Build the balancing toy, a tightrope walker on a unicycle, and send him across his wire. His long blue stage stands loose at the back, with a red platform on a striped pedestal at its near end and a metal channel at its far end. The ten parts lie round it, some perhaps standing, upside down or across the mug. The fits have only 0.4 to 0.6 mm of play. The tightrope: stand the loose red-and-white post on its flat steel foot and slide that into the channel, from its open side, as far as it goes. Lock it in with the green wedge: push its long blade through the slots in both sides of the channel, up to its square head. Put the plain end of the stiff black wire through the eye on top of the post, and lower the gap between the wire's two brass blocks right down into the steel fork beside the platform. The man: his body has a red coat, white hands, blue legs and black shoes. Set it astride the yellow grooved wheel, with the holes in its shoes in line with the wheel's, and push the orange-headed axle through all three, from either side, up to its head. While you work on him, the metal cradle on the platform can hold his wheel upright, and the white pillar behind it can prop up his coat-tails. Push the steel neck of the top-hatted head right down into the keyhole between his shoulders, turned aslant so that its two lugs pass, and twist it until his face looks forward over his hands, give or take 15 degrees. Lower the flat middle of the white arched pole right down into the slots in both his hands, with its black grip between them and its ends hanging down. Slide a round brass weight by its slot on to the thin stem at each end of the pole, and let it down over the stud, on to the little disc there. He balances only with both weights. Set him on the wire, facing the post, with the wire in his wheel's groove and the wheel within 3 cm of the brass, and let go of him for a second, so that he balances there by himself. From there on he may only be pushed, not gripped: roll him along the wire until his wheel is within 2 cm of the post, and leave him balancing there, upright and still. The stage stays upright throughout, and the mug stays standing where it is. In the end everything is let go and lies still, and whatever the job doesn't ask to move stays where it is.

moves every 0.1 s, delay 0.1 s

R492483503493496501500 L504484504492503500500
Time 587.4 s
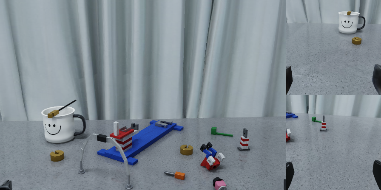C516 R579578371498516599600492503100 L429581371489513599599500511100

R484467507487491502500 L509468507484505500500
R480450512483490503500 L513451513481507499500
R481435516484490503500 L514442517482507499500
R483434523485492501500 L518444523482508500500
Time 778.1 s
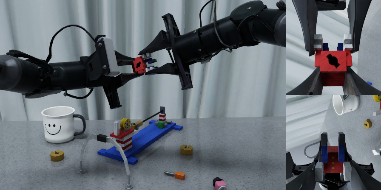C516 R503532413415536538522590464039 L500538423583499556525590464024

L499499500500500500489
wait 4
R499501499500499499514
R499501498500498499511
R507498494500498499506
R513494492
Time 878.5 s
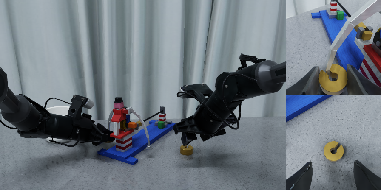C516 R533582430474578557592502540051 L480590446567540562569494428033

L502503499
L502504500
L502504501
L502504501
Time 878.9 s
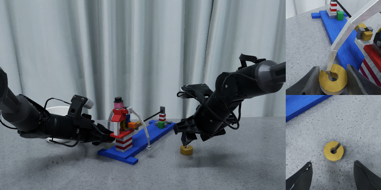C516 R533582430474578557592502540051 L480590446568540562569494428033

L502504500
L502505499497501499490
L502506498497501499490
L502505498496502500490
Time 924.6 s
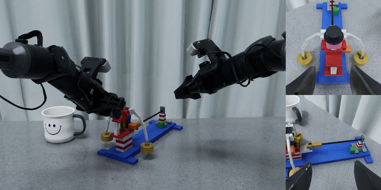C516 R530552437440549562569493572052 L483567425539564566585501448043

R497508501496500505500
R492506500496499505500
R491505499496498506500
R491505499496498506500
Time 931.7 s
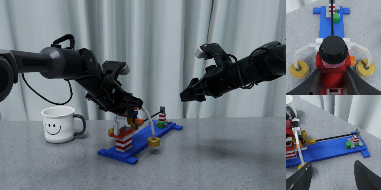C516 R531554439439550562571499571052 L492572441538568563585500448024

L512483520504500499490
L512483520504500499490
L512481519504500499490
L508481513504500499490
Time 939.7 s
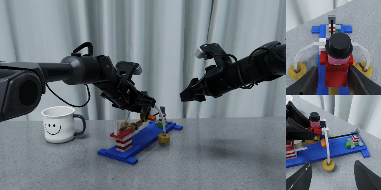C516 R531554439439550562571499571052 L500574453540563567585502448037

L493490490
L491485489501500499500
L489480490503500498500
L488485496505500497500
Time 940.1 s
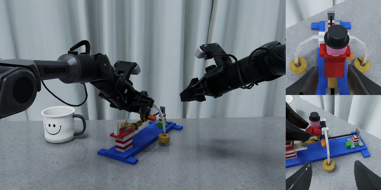C516 R531554439439550562571499571052 L499573450540564566585502447037

L488492502506500497500
L491495505505499497500
L492497505504499498500
L492497504503498498500
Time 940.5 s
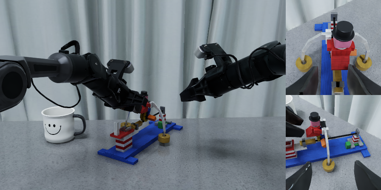C516 R531554439439550562571499571052 L495572449541561568585502447037

L492498503503499499500
L492498503502498498500
L492499504502498498500
L494497504
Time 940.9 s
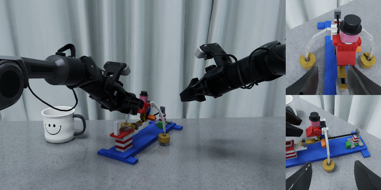C516 R531554439439550562571499571052 L493573449541560568585502447037

L496496503
L498495502
L498494502
L499494502
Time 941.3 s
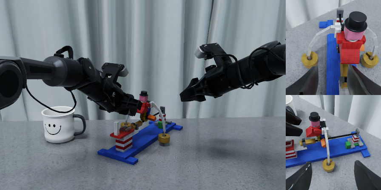C516 R531554439439550562571499571052 L492574449541560569585502448037

L499495502
L499496502
L499497501
hold
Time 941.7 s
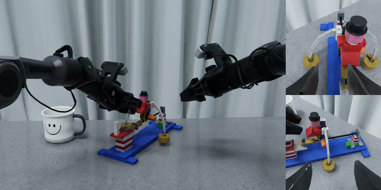C516 R531554439439550562571499571052 L492573450541559570586502448037

hold
hold
hold
hold
hold
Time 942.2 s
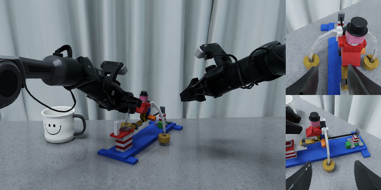C516 R531554439439550562571499571052 L492572450541558570586502448037

hold
hold
hold
hold
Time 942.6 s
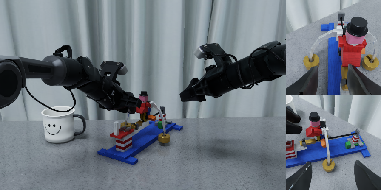C516 R531554439439550562571499571052 L492572450541558570586502448037

hold
hold
hold
hold
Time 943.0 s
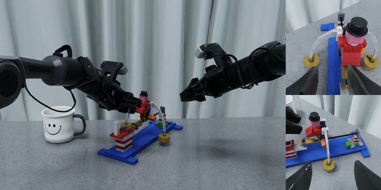C516 R531554439439550562571499571052 L492572450541558570586502448037

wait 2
L502501502
L504501504
L506501506
L507501507
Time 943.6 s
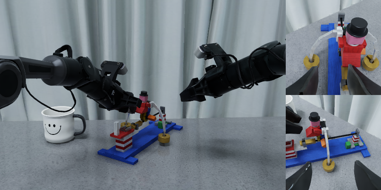C516 R531554439439550562571499571052 L492572450541558570586502449037

L508502506
L509502505500502500500
L509502505
L508501504500502500500
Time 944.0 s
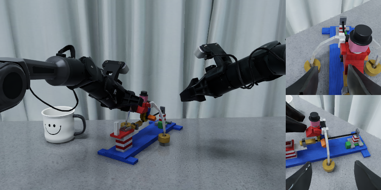C516 R531554439439550562571499571052 L493572453541557571586502449037

L508501504
L509501504500501500500
L510501506501501499500
L512502508
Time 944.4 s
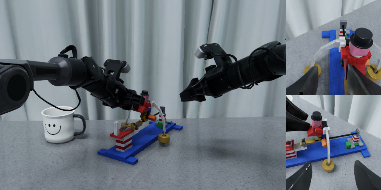C516 R531554439439550562571499571052 L494572455541556572586502449037

L512502509
L512501510501501499500
L512501509502501499500
L512501509
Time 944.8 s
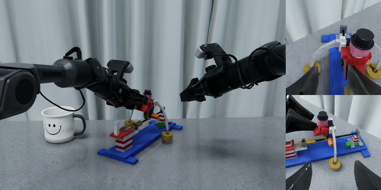C516 R531554439439550562571499571052 L496572458542555572586502449037

L512500510
L512499510502501499500
L512499509
L512499508502501499500
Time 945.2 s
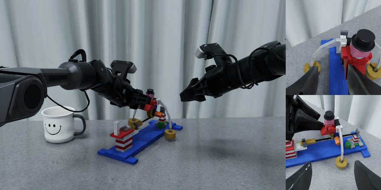C516 R531554439439550562571499571052 L499573462543553573586502449037

L512498508
L511498507
L510497505501501499500
L509497503
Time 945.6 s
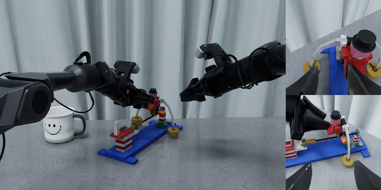C516 R531554439439550562571499571052 L501573466543551574586501449037

L509497503501501500500
L509497503502501500500
L509497503
L508497502
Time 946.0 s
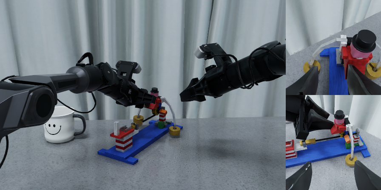C516 R531554439439550562571499571052 L502573468544551574586501449037

L506496500
L505495499
L504494498
L504495498
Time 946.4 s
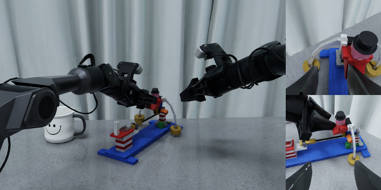C516 R531554439439550562571499571052 L503574469544550575586502449037

L505495498
L504495498
L503496498
L501498499
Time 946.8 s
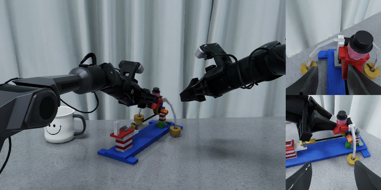C516 R531554439439550562571499571052 L504573468544550575585502448037

L499498500
L499498500
L499498500
L499498500
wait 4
L500499501
L501500503
L502500504
L503502505
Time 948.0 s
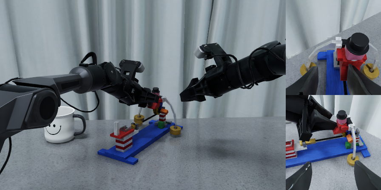C516 R531554439439550562571499571052 L504572468544550575585502448037

L503506505
L503508505
L504507505
L504505506
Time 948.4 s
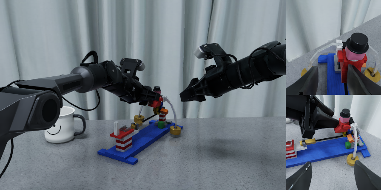C516 R531554439439550562571499571052 L505571470544549575585502448037

L504505504
L503506502
L502507501
L502507501
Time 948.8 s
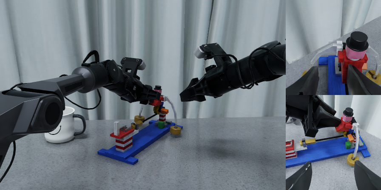C516 R531554439439550562571499571052 L505571471544549575586502448037

L502507501
L502507500
L502506500
L501504500
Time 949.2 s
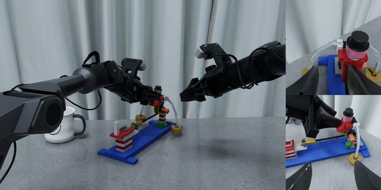C516 R531554439439550562571499571052 L506572471544549575586502448037

L501502500
hold
hold
hold
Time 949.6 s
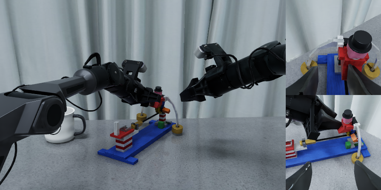C516 R531554439439550562571499571052 L506573471544550575585502448037

hold
L499498499
L498497498
L497497498
L497497497
L496495497
L496493496
L492487492
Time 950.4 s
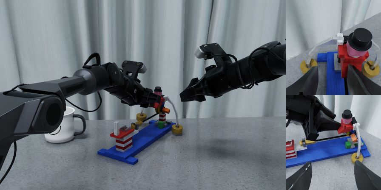C516 R531554439439550562571499571052 L505574470544551574585502448037

L489482487
L486475482
L483471481
L481470480
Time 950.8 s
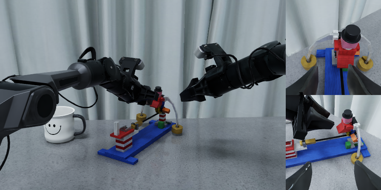C516 R531554439439550562571499571052 L503570465544552573585502447037

L481471480
L481473481
L481474481
L486484488
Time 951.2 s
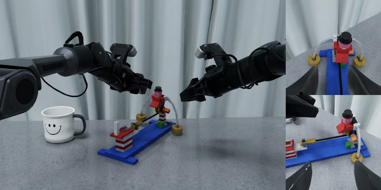C516 R531554439439550562571499571052 L499559458544550575585503448037

L491495494
L495504499
L497508501
L497507501
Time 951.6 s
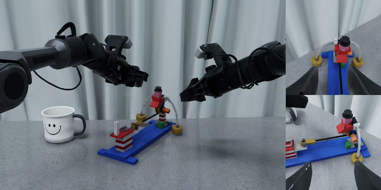C516 R531554439439550562571499571052 L497554455544549575585503448037

L497506502
L497505501
L499504501
L499503501
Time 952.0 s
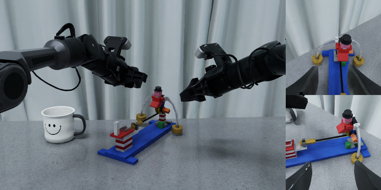C516 R531554439439550562571499571052 L496555455544549575585502448037

hold
hold
hold
hold
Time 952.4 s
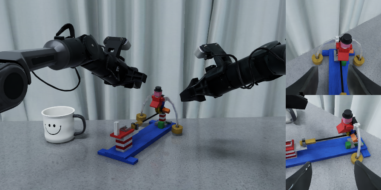C516 R531554439439550562571499571052 L496556455544549575585502448037

hold
hold
hold
hold
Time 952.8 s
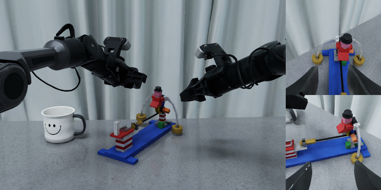C516 R531554439439550562571499571052 L496556455544550575586502448037

hold
hold
hold
hold
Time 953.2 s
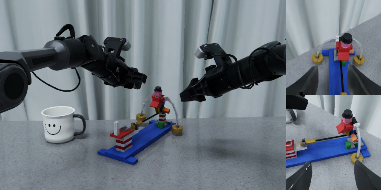C516 R531554439439550562571499571052 L496556455544550575586502448037

hold
hold
hold
hold
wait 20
done
